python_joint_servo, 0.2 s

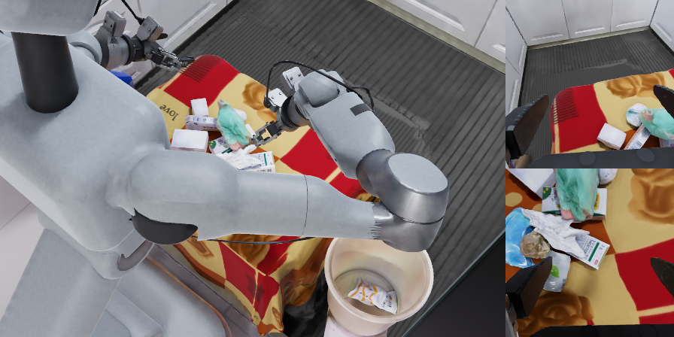R joints 19 39 -77 103 57 -42 -25, 419 -82 666, 6 37 -93, 96 -28 -5, 100. L joints 87 -45 -22 -137 -53 35 -32, 425 210 769, 81 -13 -57, -15 -99 1, 100. Camera -207 -530 1810, 39 32 -86, 63 -78 0
right.servo_j([0.327, 0.680, -1.340, 1.794, 0.995, -0.727, -0.434])
right.gripper.move(0.100)
left.servo_j([1.518, -0.781, -0.389, -2.386, -0.923, 0.603, -0.562])
left.gripper.move(0.100)

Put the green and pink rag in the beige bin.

right.servo_j([0.358, 0.703, -1.387, 1.876, 1.154, -0.721, -0.228])
right.gripper.move(0.095)
